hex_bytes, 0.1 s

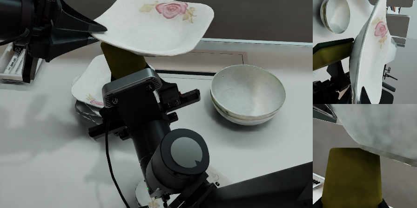R -40 374 409, -30 -25 92, 94 -25 24, 47. L -83 286 396, 86 40 31, 35 -91 21, 9. Camera 609, 0 74 68, 100 0 0

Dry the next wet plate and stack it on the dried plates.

86D7A68487747BF7F1F9080A8047FD80180D801FFF
